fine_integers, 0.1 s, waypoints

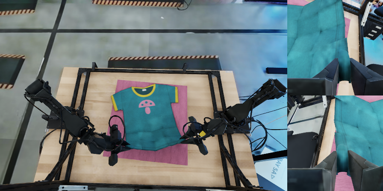R -155 -154 240, -28 78 -56, 94 11 -33, 12. L -188 96 235, -8 -82 -56, -94 -12 31, 12. Camera -304 27 1034, 43 0 -90, 2 -100 0
-15515,-15427,24012,-16025,-15089,-4612,1183,-18753,9596,23538,17944,-13383,6124,1191

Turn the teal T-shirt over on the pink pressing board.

-15527,-15379,24872,-16060,-14791,-4315,0,-18522,9775,24616,17841,-13207,5700,0
